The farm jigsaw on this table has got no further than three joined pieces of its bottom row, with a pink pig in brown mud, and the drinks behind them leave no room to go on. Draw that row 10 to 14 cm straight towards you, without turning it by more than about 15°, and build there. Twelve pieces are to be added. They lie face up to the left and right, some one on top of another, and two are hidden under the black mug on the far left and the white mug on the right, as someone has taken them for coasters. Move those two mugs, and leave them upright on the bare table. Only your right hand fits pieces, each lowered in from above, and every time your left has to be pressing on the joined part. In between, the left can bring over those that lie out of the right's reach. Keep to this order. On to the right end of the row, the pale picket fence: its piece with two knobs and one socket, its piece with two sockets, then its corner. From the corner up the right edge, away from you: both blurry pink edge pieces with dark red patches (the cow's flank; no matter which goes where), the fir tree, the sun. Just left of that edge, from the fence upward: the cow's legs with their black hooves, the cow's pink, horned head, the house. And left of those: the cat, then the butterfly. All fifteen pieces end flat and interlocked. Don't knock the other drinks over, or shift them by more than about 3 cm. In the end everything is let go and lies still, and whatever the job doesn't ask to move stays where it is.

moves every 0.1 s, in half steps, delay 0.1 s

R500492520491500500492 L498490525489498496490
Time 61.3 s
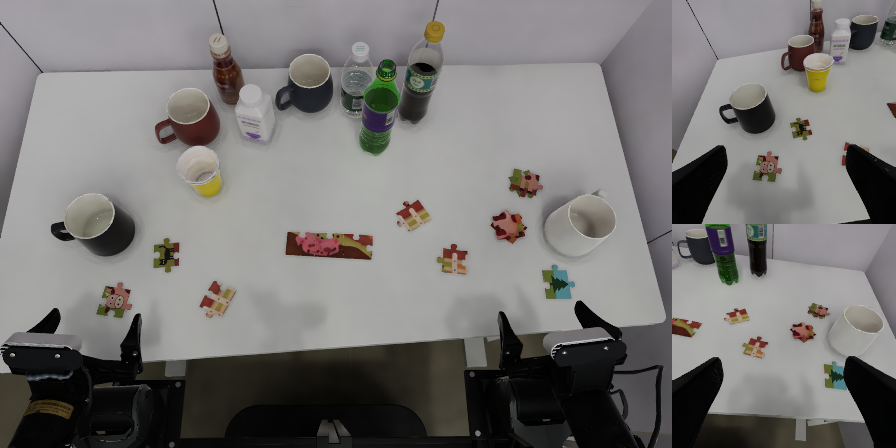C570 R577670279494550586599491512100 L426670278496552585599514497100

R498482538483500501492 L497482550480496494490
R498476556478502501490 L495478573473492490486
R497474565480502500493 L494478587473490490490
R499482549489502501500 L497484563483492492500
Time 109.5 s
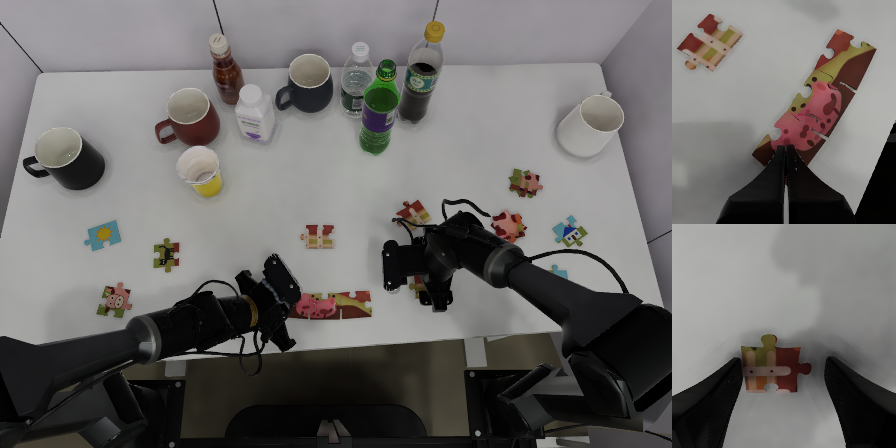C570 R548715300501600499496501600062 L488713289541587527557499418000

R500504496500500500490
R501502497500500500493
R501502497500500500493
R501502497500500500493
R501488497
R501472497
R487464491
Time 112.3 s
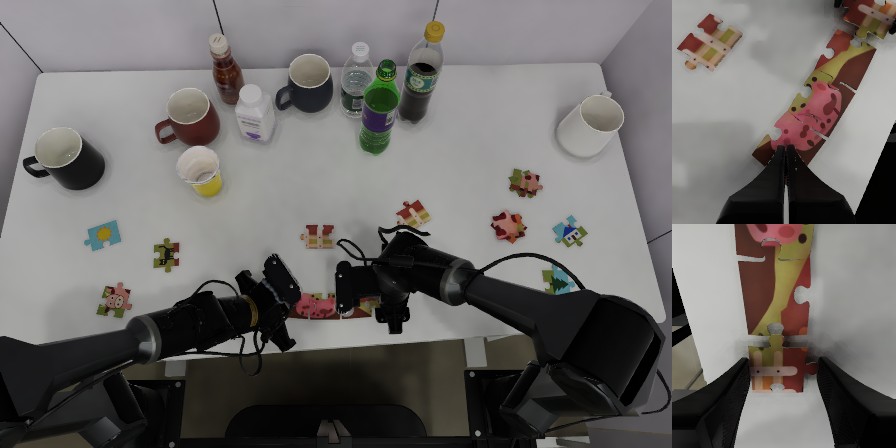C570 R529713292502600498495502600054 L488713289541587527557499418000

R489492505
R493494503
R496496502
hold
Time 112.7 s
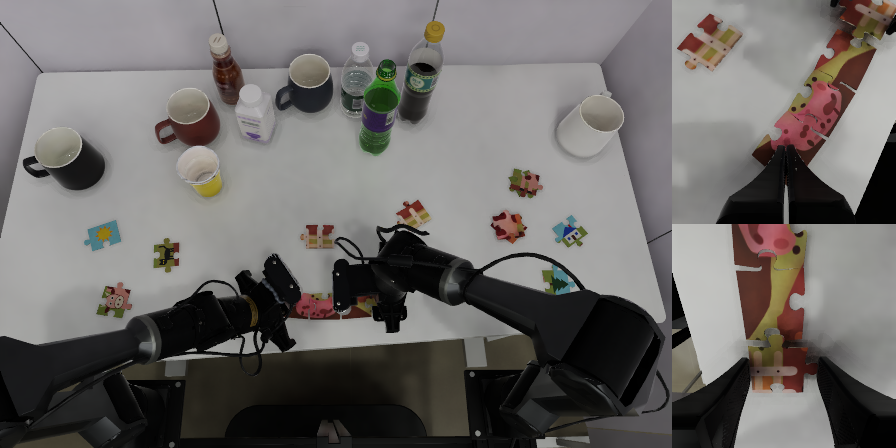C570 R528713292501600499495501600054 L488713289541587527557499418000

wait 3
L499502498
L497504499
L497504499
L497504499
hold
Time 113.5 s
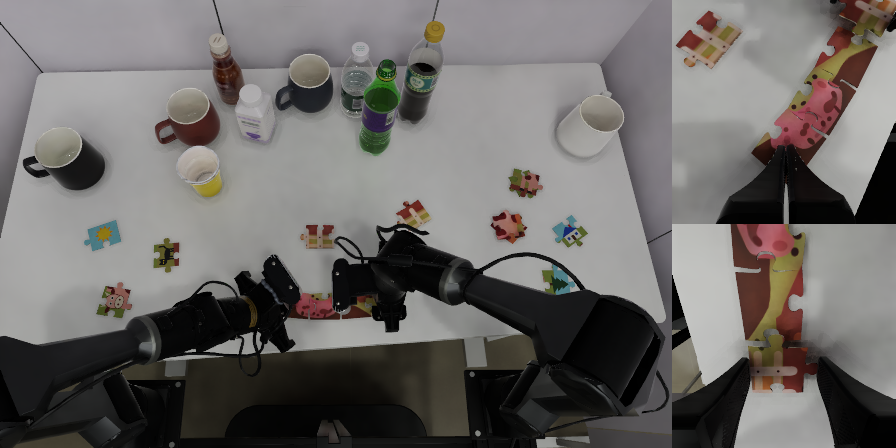C570 R528712292501600499495501600054 L488713288541587527557499418000

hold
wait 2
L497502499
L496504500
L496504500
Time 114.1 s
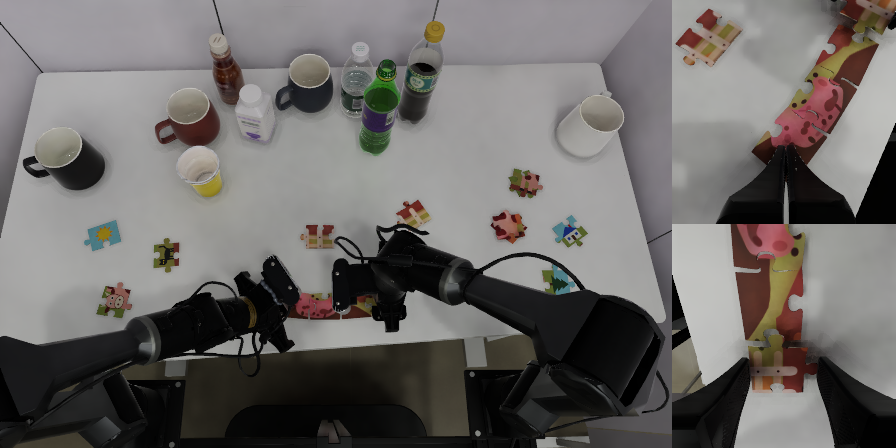C570 R528712292501600499495501600054 L488714288541587527556499417000

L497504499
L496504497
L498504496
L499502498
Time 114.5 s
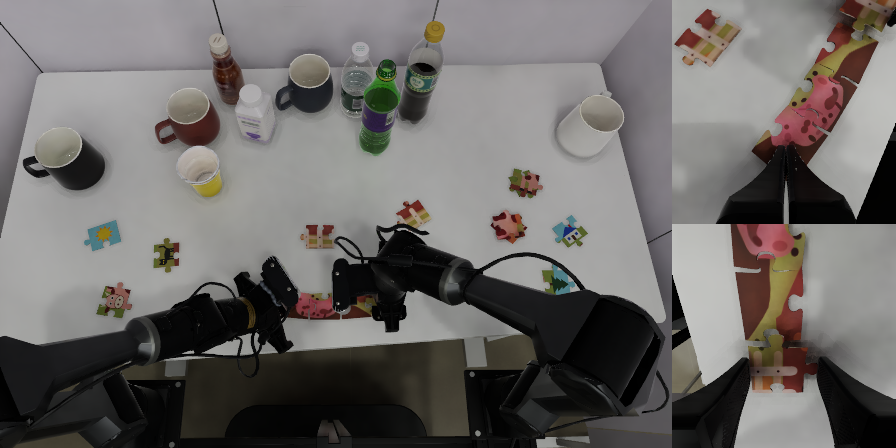C570 R528712292501600499495501600054 L488714288541587527556500417000

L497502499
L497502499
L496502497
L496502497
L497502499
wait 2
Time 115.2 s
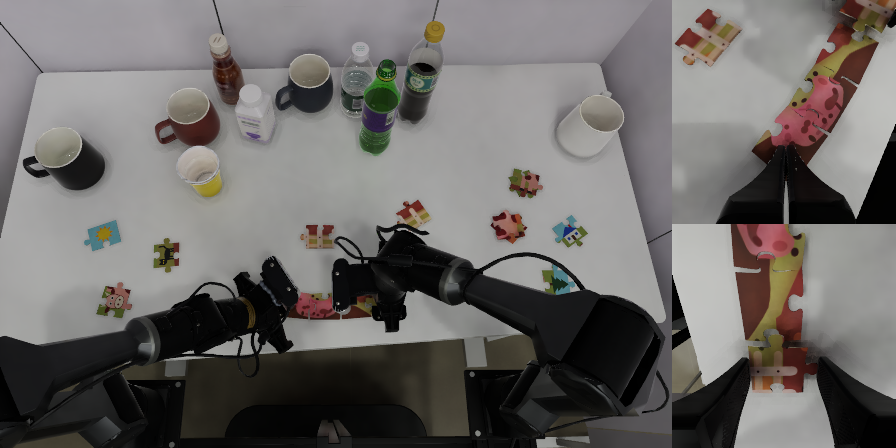C570 R528712292501600499495501600054 L488714288541587527556499417000

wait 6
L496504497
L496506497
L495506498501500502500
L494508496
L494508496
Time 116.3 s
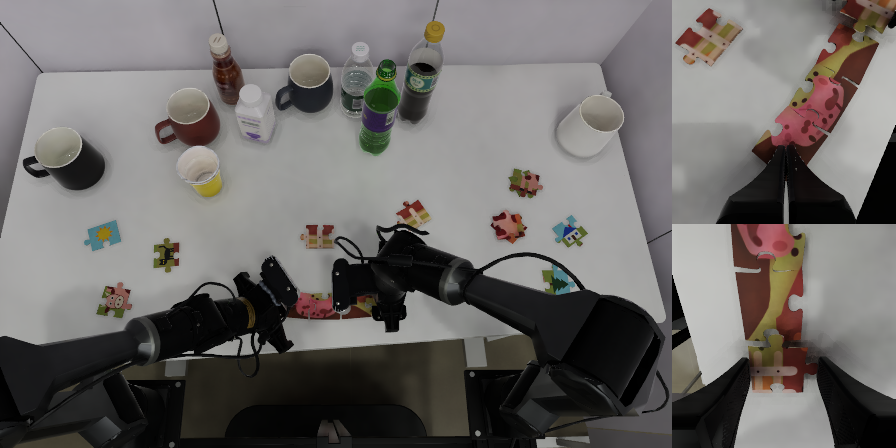C570 R528712292501600499495501600054 L488714288542587528557499418000

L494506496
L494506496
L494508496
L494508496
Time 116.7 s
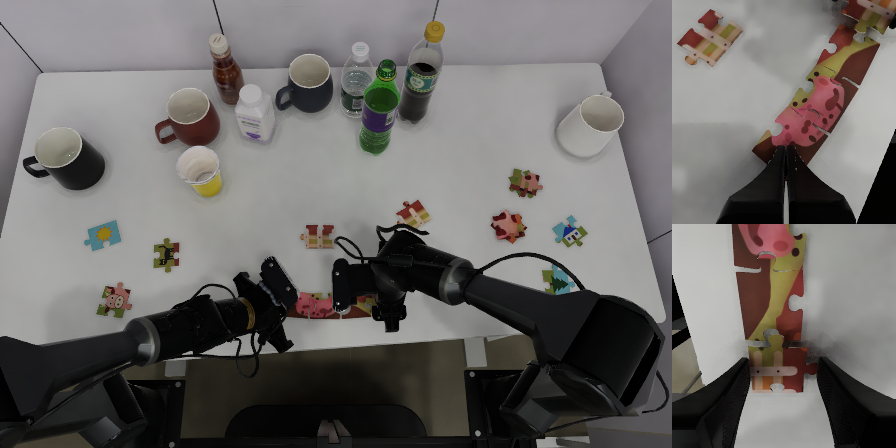C570 R528712292501600499495501600054 L488714288542586528557500418000

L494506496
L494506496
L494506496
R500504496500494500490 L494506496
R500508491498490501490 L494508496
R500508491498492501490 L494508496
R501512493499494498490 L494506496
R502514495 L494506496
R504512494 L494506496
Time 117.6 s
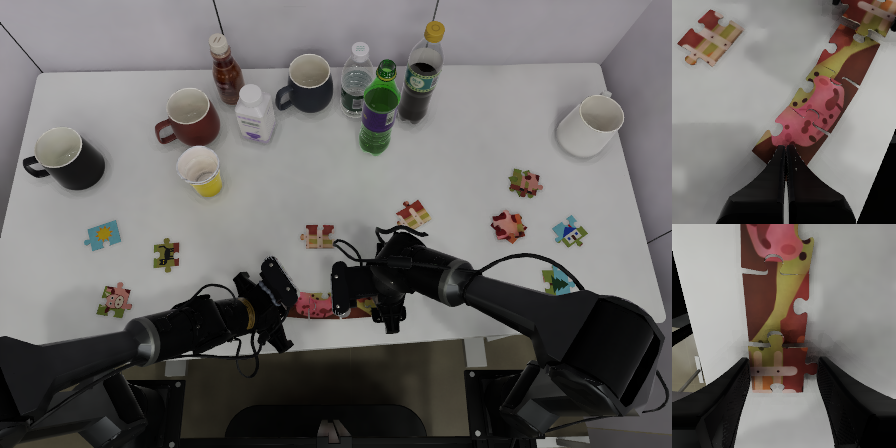C570 R527713292500600499492501600054 L488714288542586528557500418000

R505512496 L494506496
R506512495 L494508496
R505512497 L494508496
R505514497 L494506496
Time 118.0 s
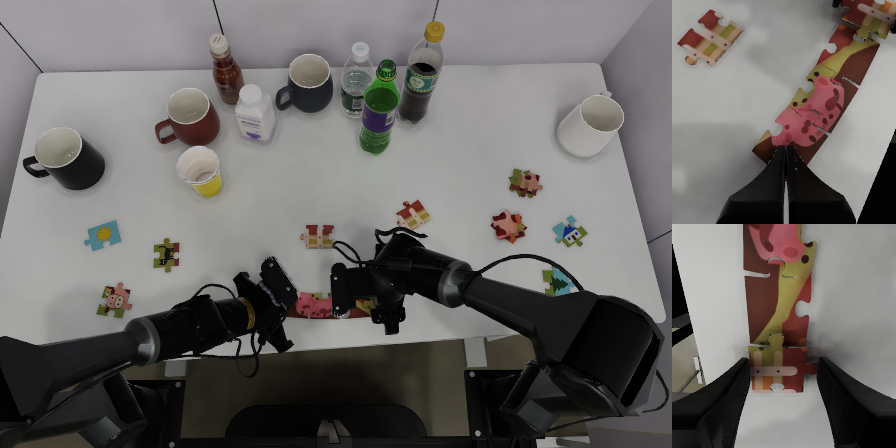C570 R527713291500600499491501600054 L488714288542586528557500418000

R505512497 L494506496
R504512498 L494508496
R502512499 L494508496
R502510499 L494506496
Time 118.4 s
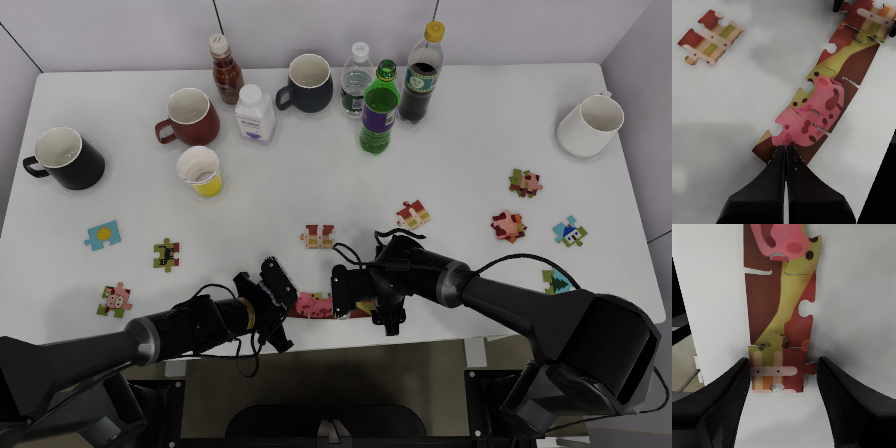C570 R527714291501600499491501600054 L488714288542586528557500418000

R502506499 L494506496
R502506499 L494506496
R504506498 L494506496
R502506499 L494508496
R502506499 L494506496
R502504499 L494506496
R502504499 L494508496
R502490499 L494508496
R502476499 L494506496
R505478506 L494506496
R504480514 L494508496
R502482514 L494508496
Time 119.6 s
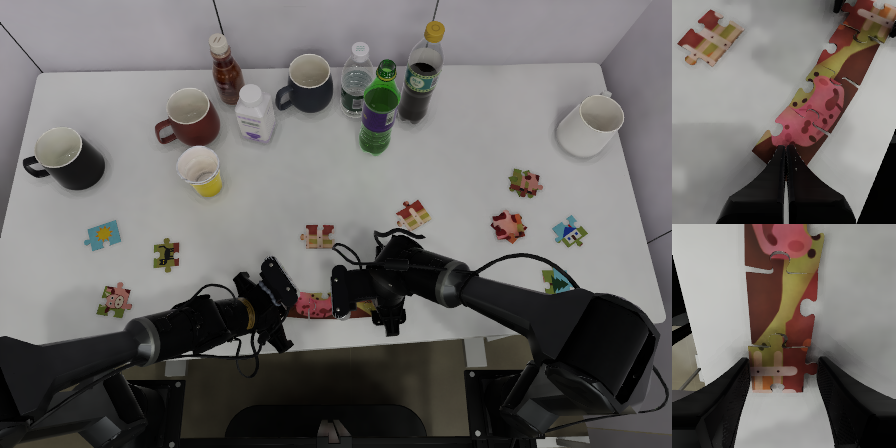C570 R528714291501600498491502600054 L488714288542586528557500418000

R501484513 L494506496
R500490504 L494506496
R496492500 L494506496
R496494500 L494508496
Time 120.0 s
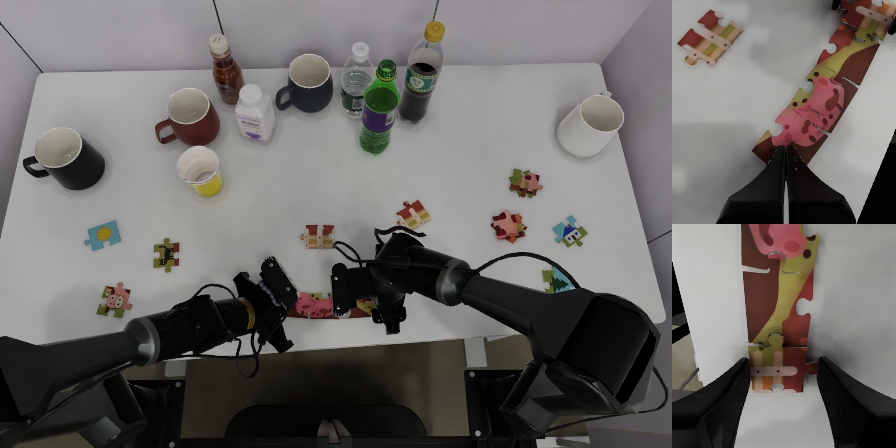C570 R527714291501600498491502600054 L488714288542586528557500418000

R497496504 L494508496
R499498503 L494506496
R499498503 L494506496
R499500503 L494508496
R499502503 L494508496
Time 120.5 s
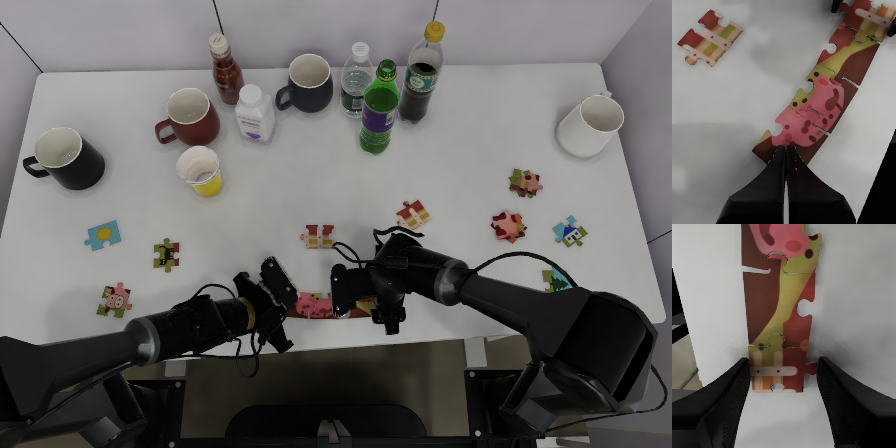C570 R527715291501600498491502600054 L488714288542586528557500418000

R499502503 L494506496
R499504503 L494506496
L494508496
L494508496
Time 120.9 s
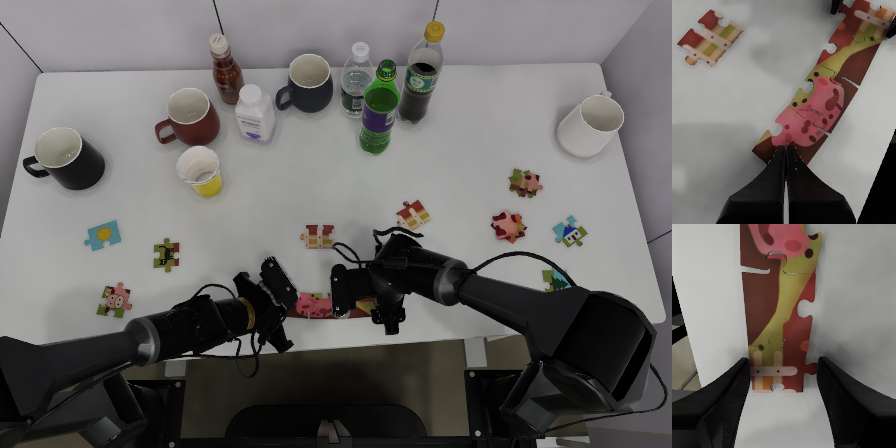C570 R527715291501600498491502600054 L488714288542586528557500418000

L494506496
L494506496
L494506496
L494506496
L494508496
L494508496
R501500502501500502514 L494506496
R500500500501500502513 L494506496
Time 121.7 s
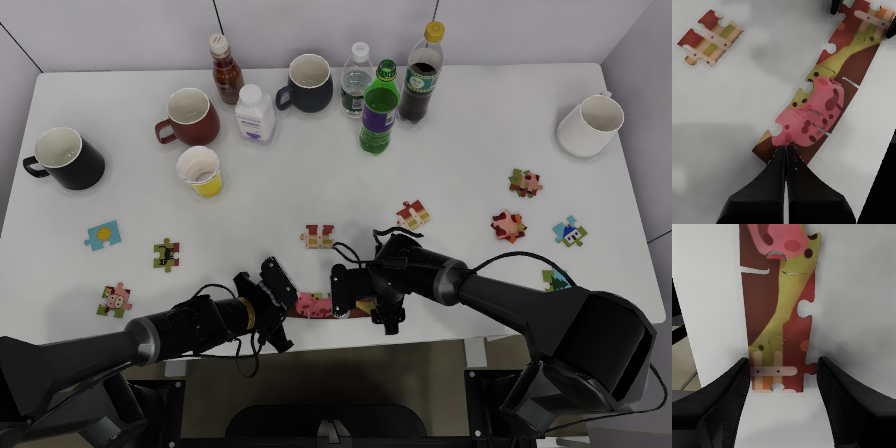C570 R527715291501600498491502600056 L488714288542586528557500418000

R500500500501500502508 L494508496
L494508496
R501484502 L494506496
R501470502 L494506496
R491460513 L494508496
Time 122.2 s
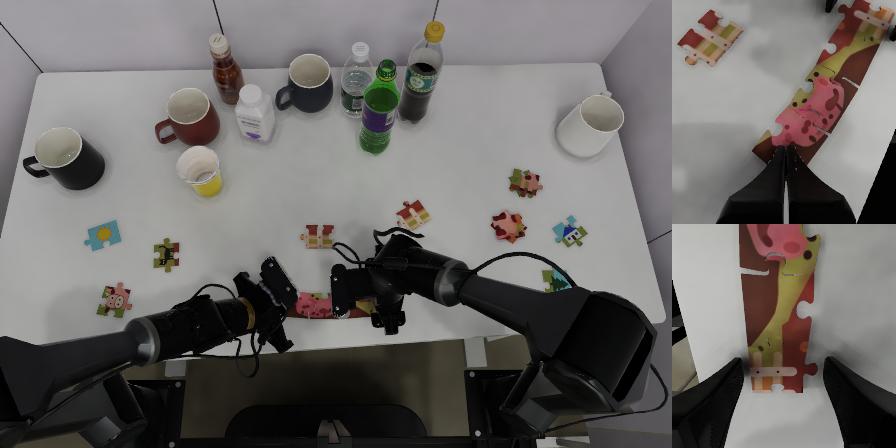C570 R527715291501600498491502600065 L488714288542586528557500418000

R475450527501502502500 L494508496
R458454546501504502500 L494506496
R449468557500506500500 L494508496
R457478554 L494508496
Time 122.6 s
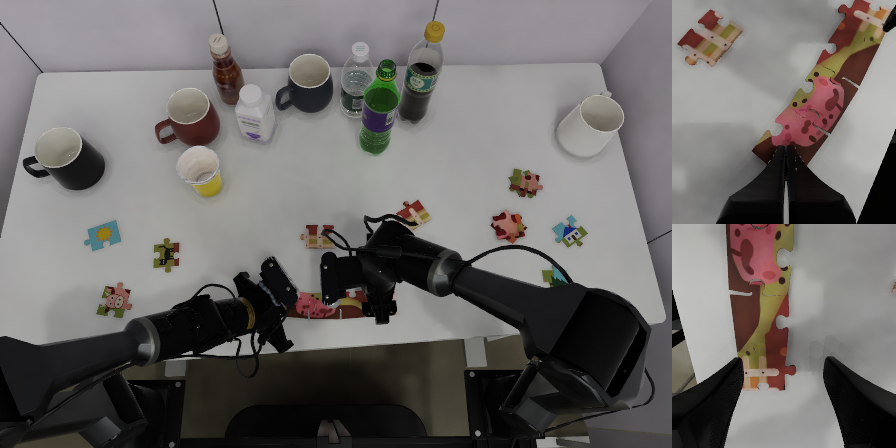C570 R522710296500600499491501600065 L488714288542586528557500418000

R456482556497506499495 L494506496
R453484560497508499495 L494506496
R446484565498508501500 L494508496
R466484545 L494508496
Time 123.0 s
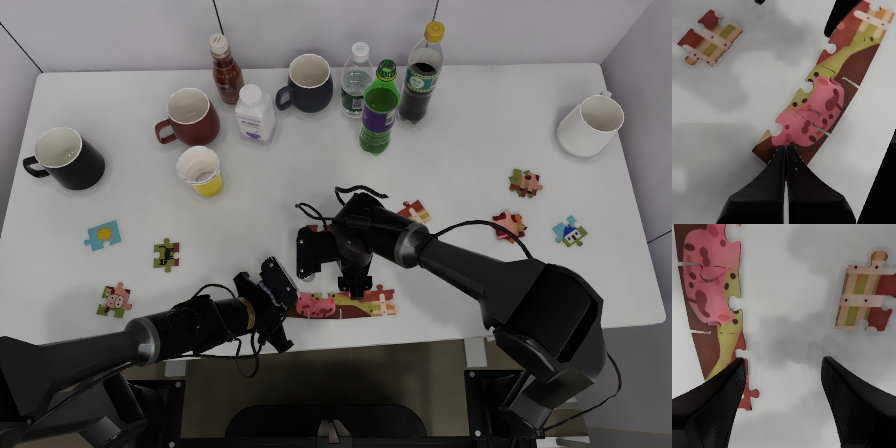C570 R511710307501600499494501600061 L488714288542586528557500418000

R469486543 L494506496
R469488543501506502500 L494506496
R468488544501506502500 L494506496
R473486537501506502500 L494506496
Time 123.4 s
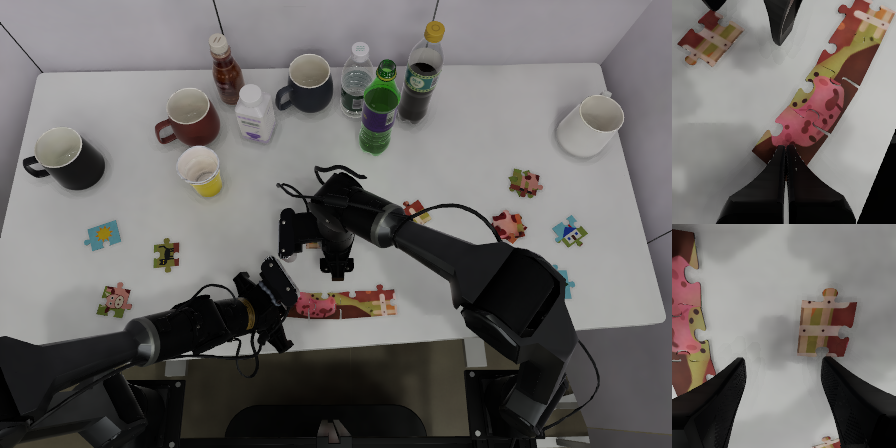C570 R506710313500600500495500600061 L488714288542586528557500418000

R480486532 L494506496
R491484522 L494506496
R493488519 L494506496
R496492515 L494506496
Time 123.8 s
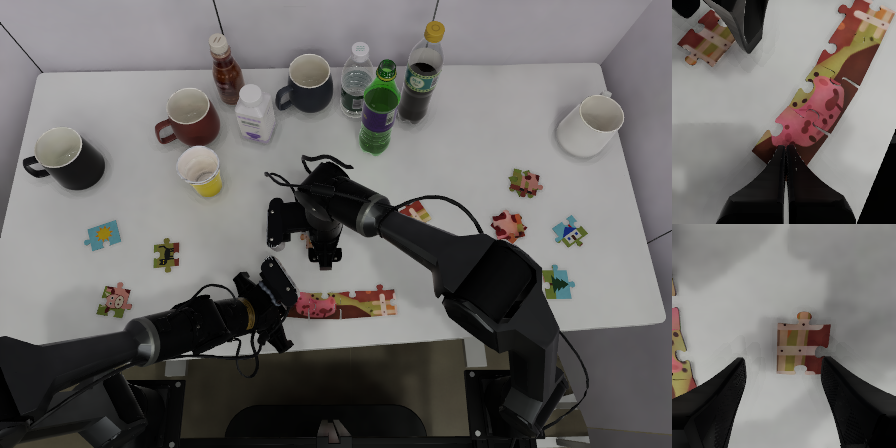C570 R502711317500600500496500600061 L488714288542586528557500418000

R494494516499506503500 L494506496
R495494518 L494506496
R493492519 L494506496
R492492517 L494506496
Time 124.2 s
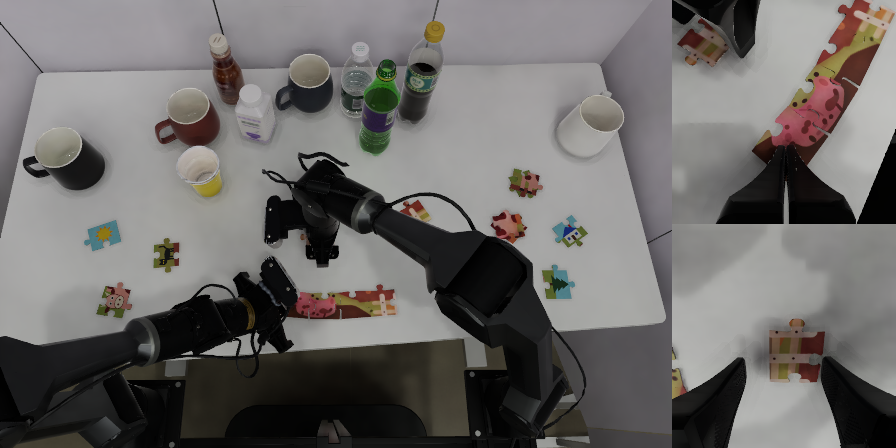C570 R501713319501600500497500600061 L488714288542586528557500418000

R493490514 L494506496
R496486511 L494506496
R500484509 L494506496
R499482507 L494506496
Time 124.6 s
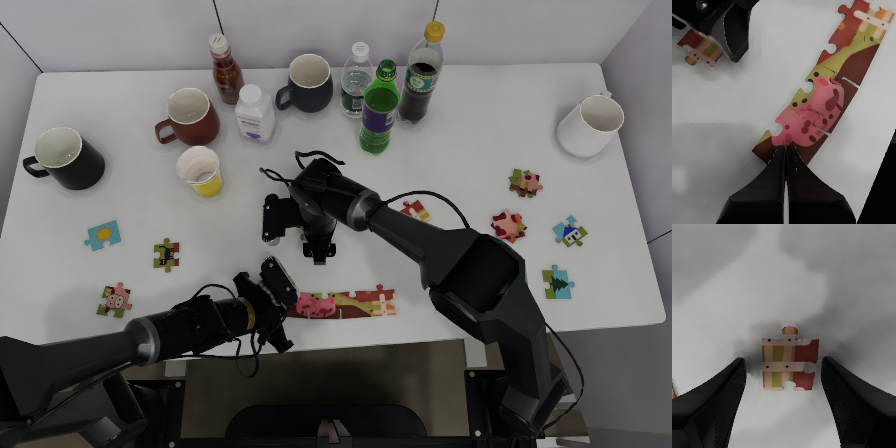C570 R500714320501600500497500600061 L488714288542586528557500418000

R499482507 L494506496
R502484504 L494506496
R503488501 L494506496
R502492499 L494506496
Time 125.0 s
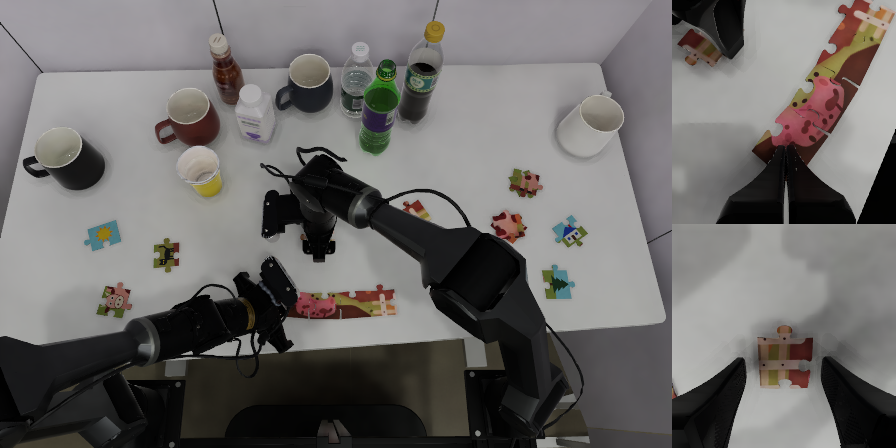C570 R500713321500600499498501600061 L488714288542586528557500418000

R500492500 L494506496
R498494501 L494506496
R498496501 L494506496
L494506496
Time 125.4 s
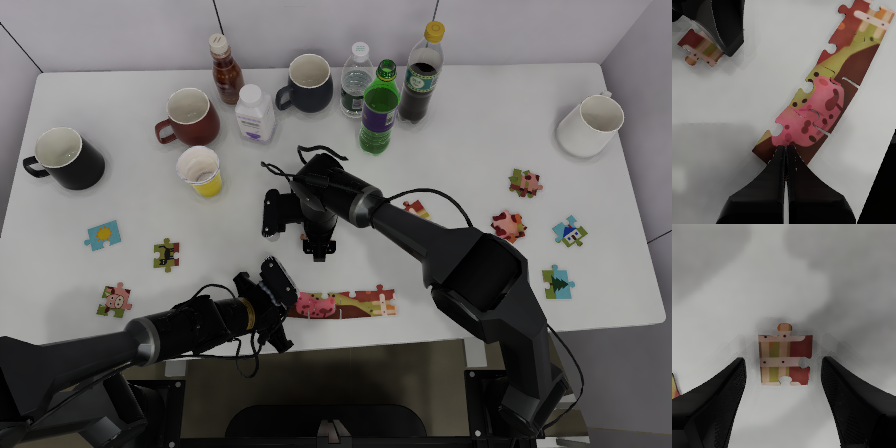C570 R500712321499600499498501600061 L488714288542586528557500418000

L494506496
L494506496
R503506501499502498500 L494506496
R504512503 L494506496
R504516503498504496500 L494506496
R504516503 L494506496
R503522501 L494506496
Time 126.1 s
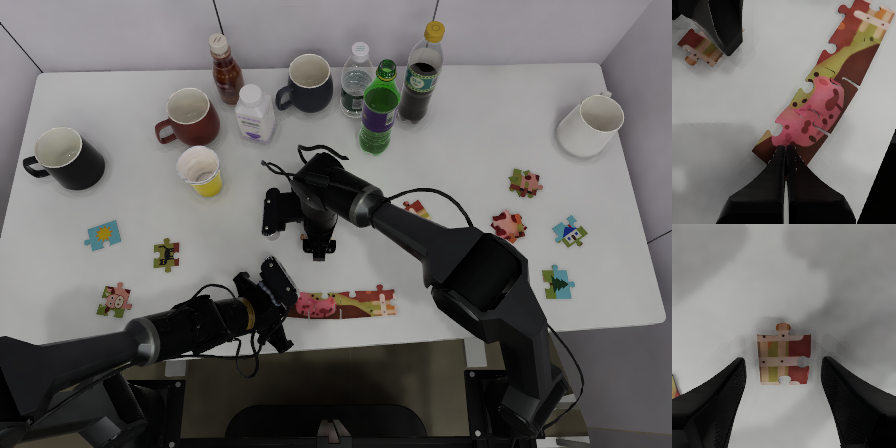C570 R500712321499600499500501600061 L488714288542586528557500418000

R504526500 L494506496
R503526501 L494506496
R504524500 L494506496
R503520501 L494506496
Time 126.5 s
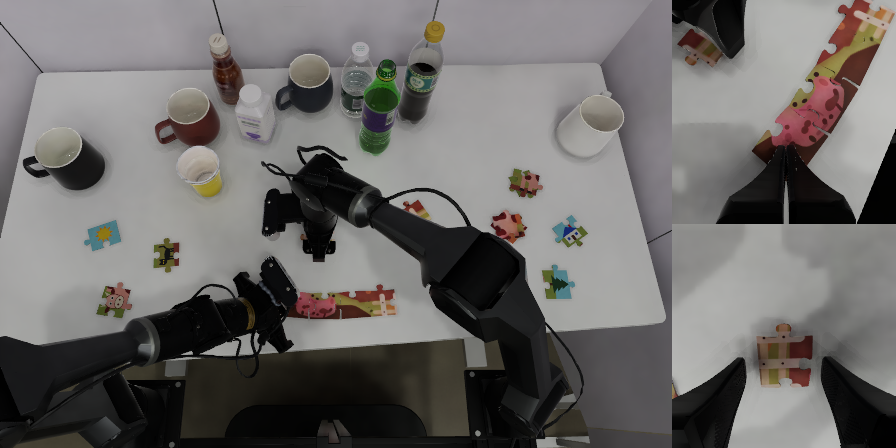C570 R500714321500600499501501600061 L488714288542586528557500418000

R503518501 L494506496
R503518501 L494506496
R503518501 L494506496
R503514501 L494506496
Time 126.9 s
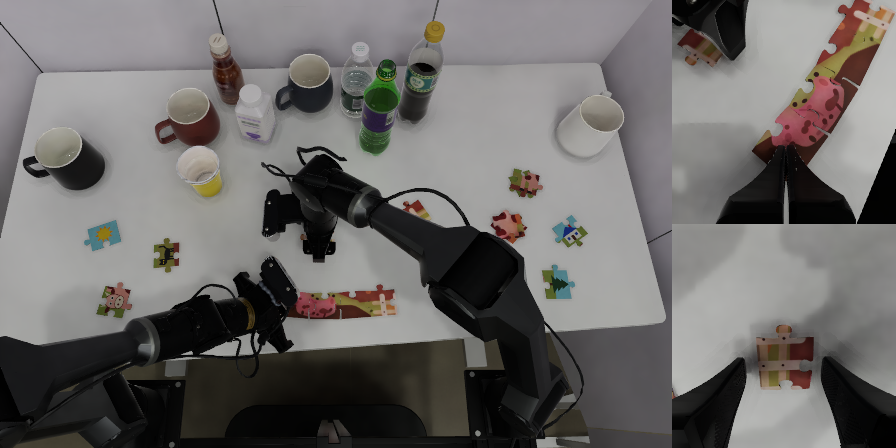C570 R500714321500600498501502600061 L488714288542586528557500418000

R503508501 L494506496
R503506501 L494506496
R503506501 L494506496
R503504501 L494506496
R500504500500498500476 L494506496
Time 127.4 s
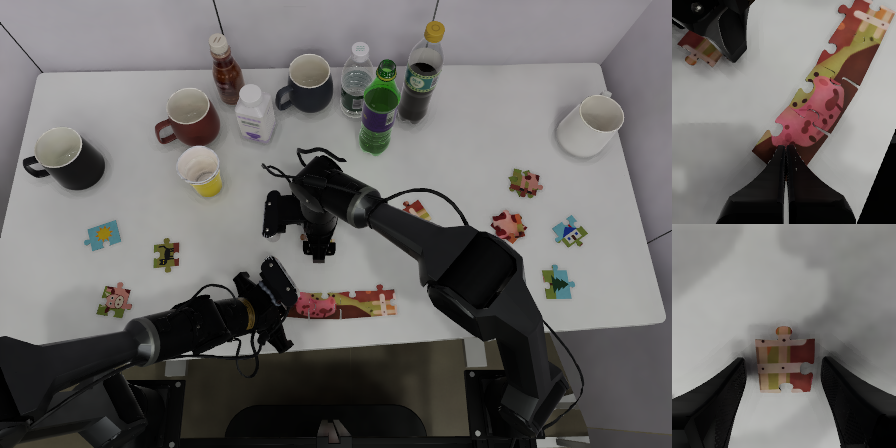C570 R500715321501600498501502600061 L488714288542586528557500418000

R502504499500498500476 L494506496
R503490496499498498489 L494506496
R503474496498500496494 L494506496
R516464486500498500494 L494506496
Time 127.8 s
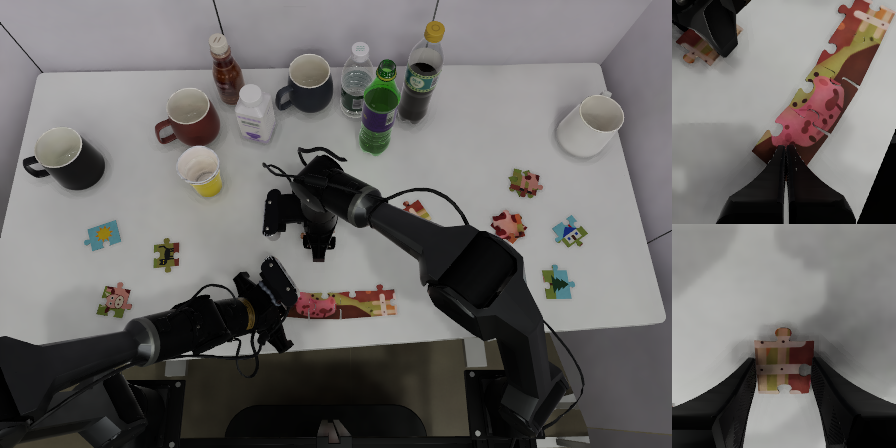C570 R500715321500600499501501600044 L488714288542586528557500418000

R525452477503498501494 L494506496
R545456464504496503490 L494506496
R558464455503494501490 L494506496
R548474462503494501490 L494506496
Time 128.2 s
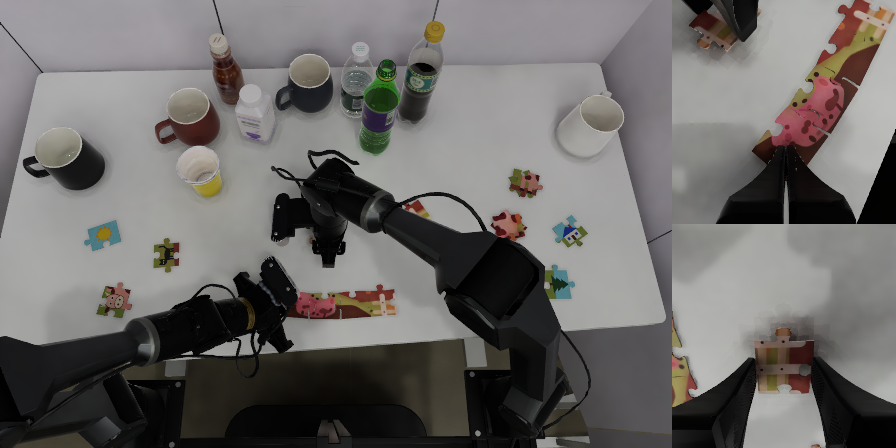C570 R506711317501600498501502600044 L488714288542586528557500418000

R549482464503494501490 L494506496
R556484460504494503490 L494506496
R565486454504492503490 L494506496
R544486471504494503490 L494506496
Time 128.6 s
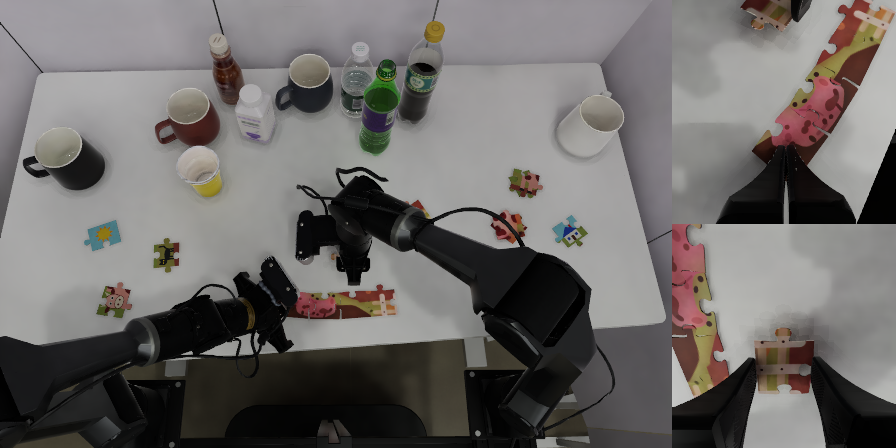C570 R516710309501600497499503600044 L488714288542586528557500418000

R541488470504494503490 L494506496
R549488464503494501490 L494506496
R560490454503492501490 L494506496
R543490469503494501490 L494506496
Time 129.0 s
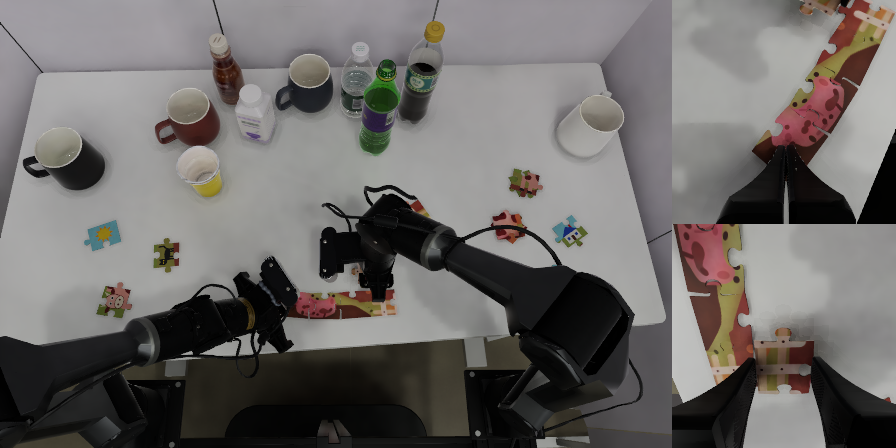C570 R526709301501600497497503600044 L488714288542586528557500418000

R538492473503494501490 L494506496
R538494473504494503490 L494506496
R542498472504494503490 L494506496
R535498477503494501490 L494506496
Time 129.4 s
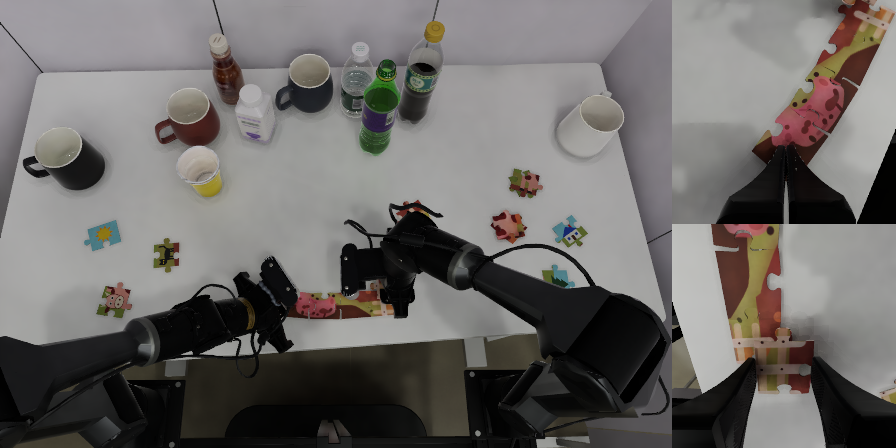C570 R533710295501600497495503600044 L488714288542586528557500418000

R526496481503494501490 L494506496
R518498487503496501490 L494506496
R514502491505496502490 L494506496
R511504495505496502490 L494506496
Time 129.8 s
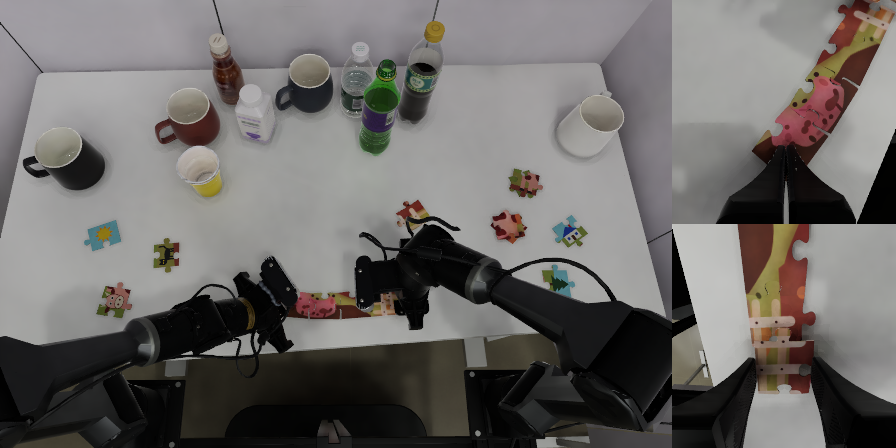C570 R537711292501600497494503600044 L488714288542586528557500418000

R509502496 L494506496
R509502496 L494506496
R509502496 L494506496
R508500498 L494506496
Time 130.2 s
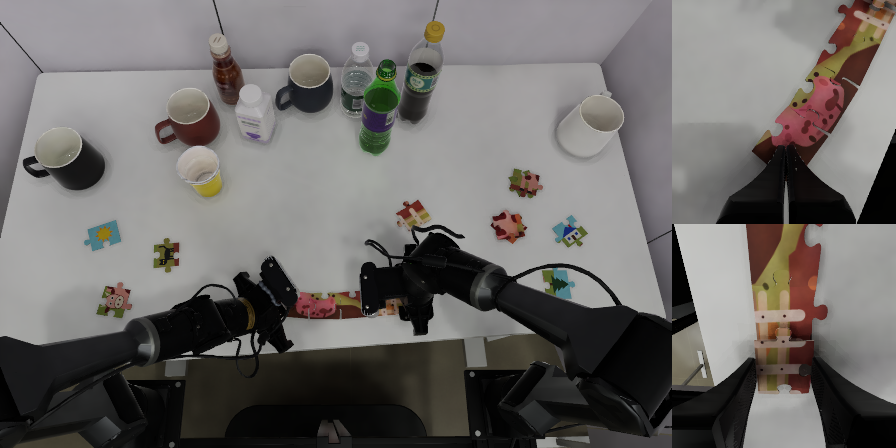C570 R539713290501600498494502600044 L488714288542586528557500418000

R504496503 L494506496
R500494504 L494506496
R500492504 L494506496
R499492503 L494506496
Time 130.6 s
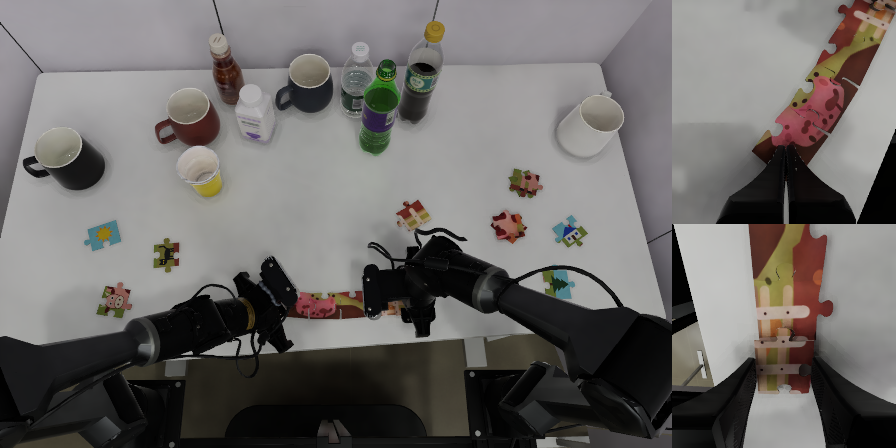C570 R540714290501600498494502600044 L488714288542586528557500418000

R499492503 L494506496
R501494502 L494506496
R500496500 L494506496
L494506496
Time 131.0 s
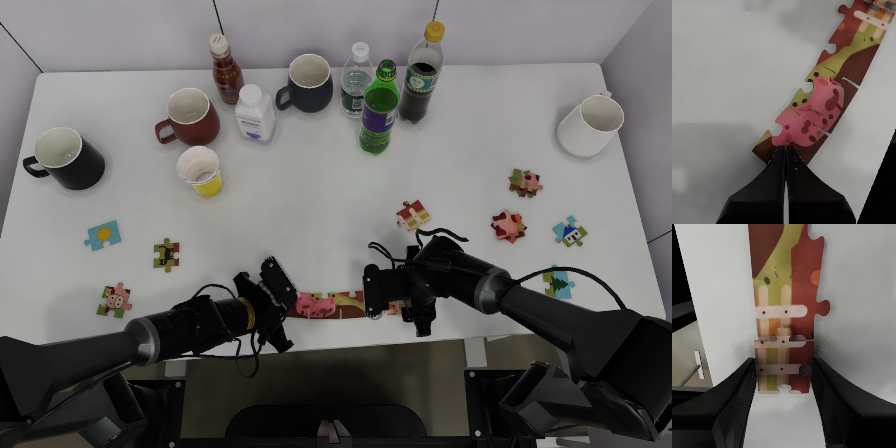C570 R540713291500600499493501600044 L488714288542586528557500418000

L494506496
L494506496
L494506496
R503502501500498500490 L494506496
R507504501 L494506496
R507508501 L494506496
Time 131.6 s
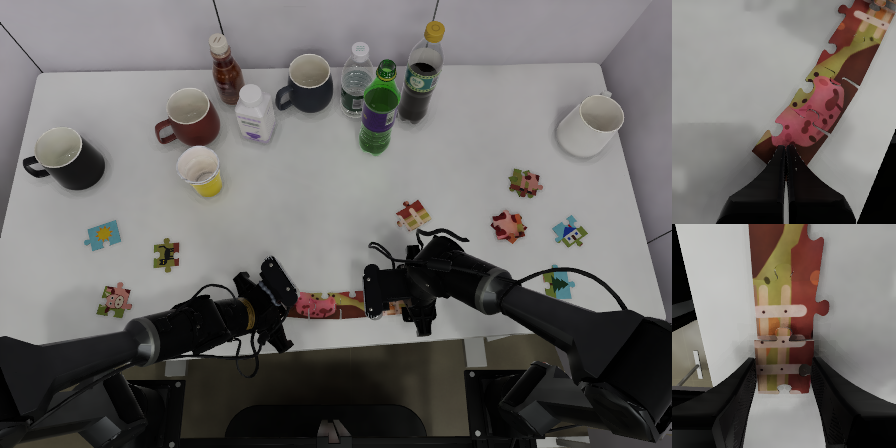C570 R540713291500600500492500600044 L488714288542586528557500418000

R506510499 L494506496
R503508501 L494506496
R501506502 L494506496
R501504502 L494506496
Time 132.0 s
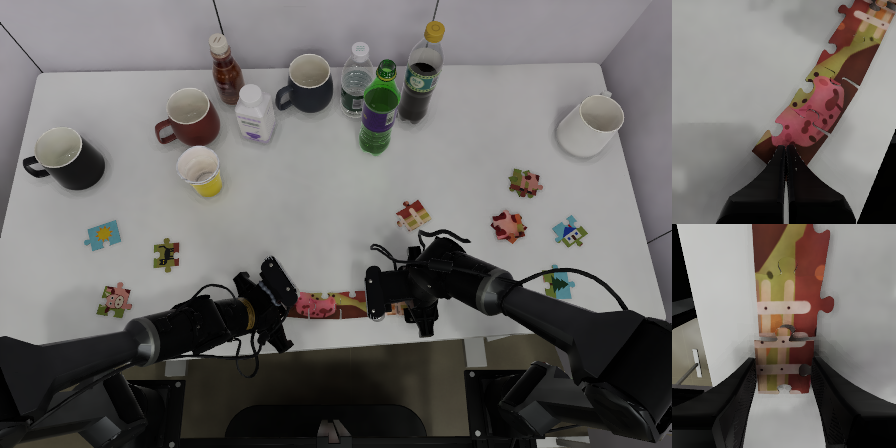C570 R540714291500600499491501600044 L488714288542586528557500418000

R501504502 L494506496
R501506502 L494506496
R501508502 L494506496
R500512500 L494506496
R502514499 L494506496
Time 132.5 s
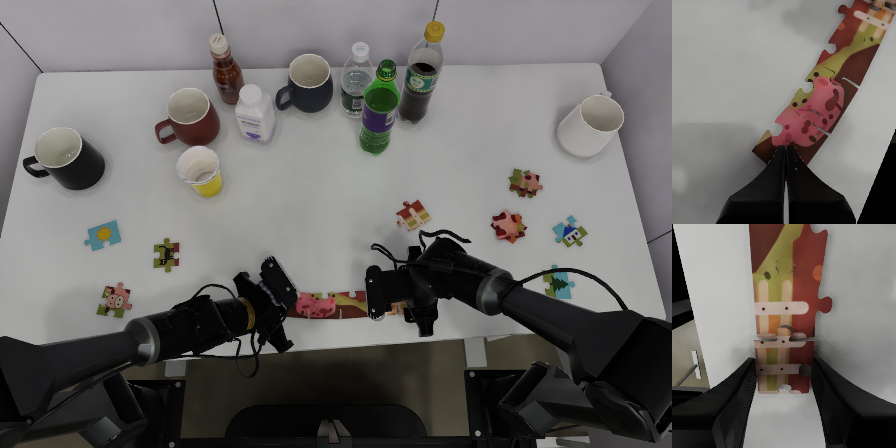C570 R540714291500600500492500600044 L488714288542586528557500418000

R502510499 L494506496
R500506500 L494506496
R500506500 L494506496
R500506500 L494506496
R500506500 L494506496
R500504500 L494506496
R500504500 L494506496
R502504499 L494506496
R500502504 L494506496
R499498507 L494506496
R501498506 L494506496
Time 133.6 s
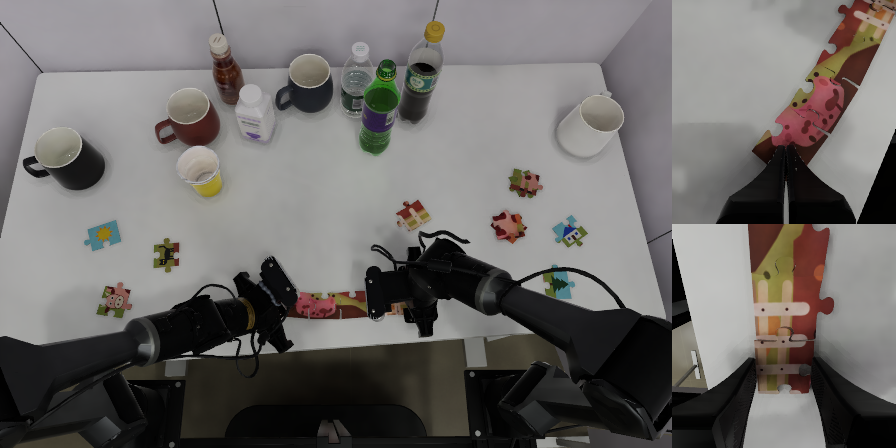C570 R540715291500600500491500600044 L488714288542586528557500418000

R500498504 L494506496
R500498504 L494506496
L494506496
L494506496
L494506496
R501502502 L494506496
R500506500 L494506496
R500506500 L494506496
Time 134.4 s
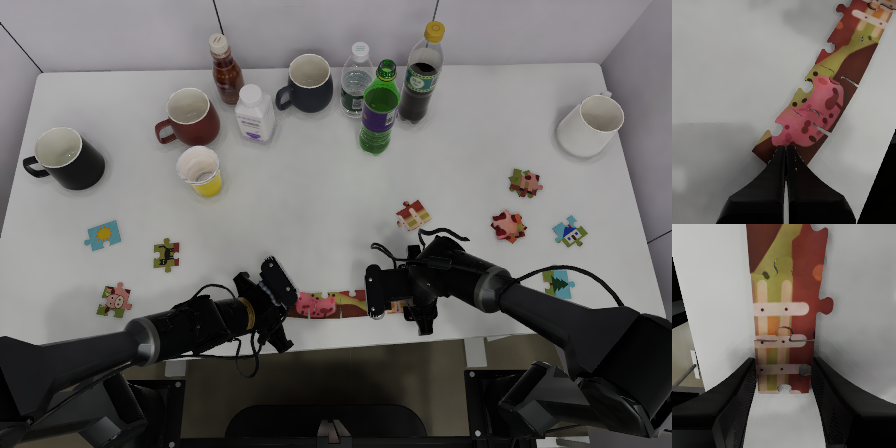C570 R540715292500600500491500600044 L488714288542586528557500418000

R500506500 L494506496
R500504500 L494506496
R500504500 L494506496
R500504500 L494506496
R500504500 L494506496
R500504500 L494506496
R500504500 L494506496
R499502503 L494506496
R500498504 L494506496
R500498504 L494506496
R500498504 L494506496
R499496503 L494506496
R499496503 L494506496
R498496501 L494506496
R498496501 L494506496
R498500501 L494506496
R498504501 L494506496
R496504502 L494506496
R498504501 L494506496
R498504501 L494506496
R498504501 L494506496
R498504501 L494506496
R498504501 L494506496
R498504501 L494506496
R498504501 L494506496
R498502501500498500514 L494506496
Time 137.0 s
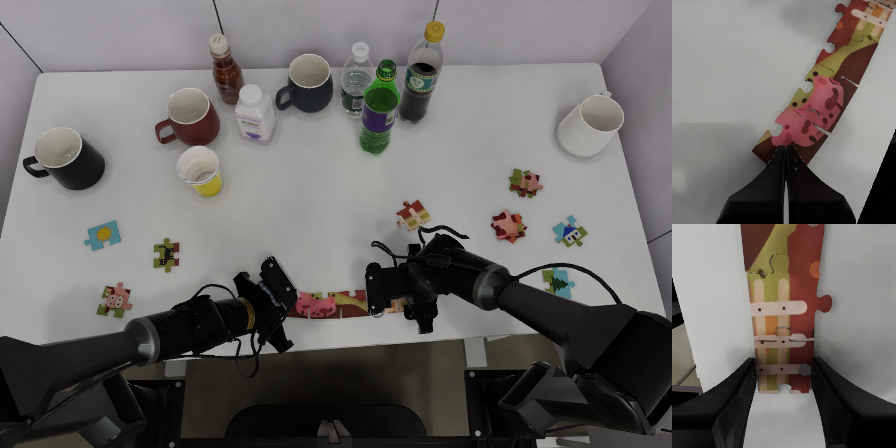C570 R541715292501600499492501600044 L488714288542586528557500418000

R500498500500498500513 L494506496
R500500500500498500508 L494506496
L494506496
R501484497 L494506496
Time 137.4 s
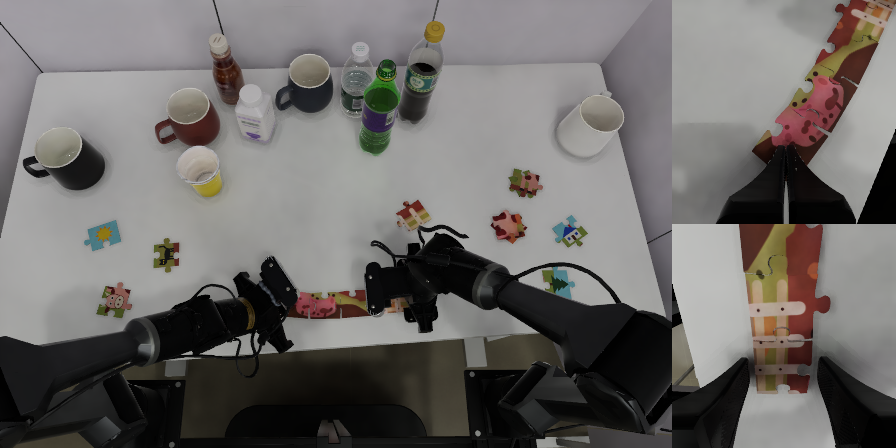C570 R541715292501600500491501600055 L488714288542586528557500418000

R501470497 L494506496
R502460519500494500500 L494506496
R505454535500488500500 L494506496
R508464558500480500505 L494506496
R509476571500476500505 L494506496
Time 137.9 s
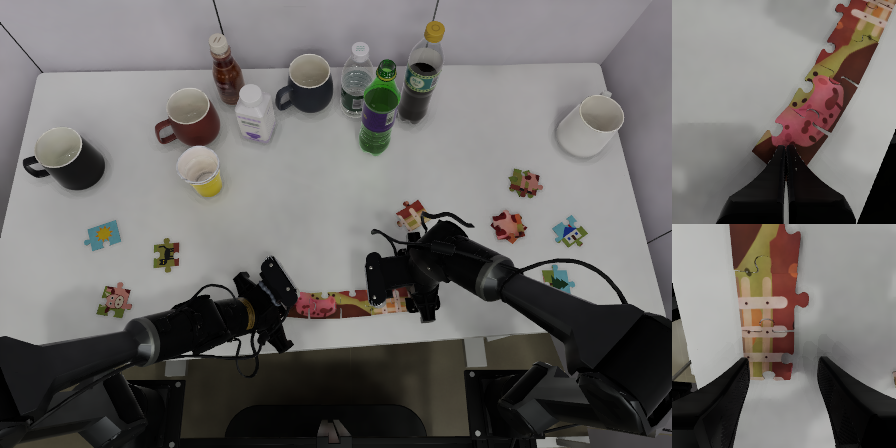C570 R541709299500600501486499599057 L488714288542586528557500418000

R509486566497476499500 L494506496
R508492569497474499500 L494506496
R509494571497474499500 L494506496
R510494577497472499500 L494506496
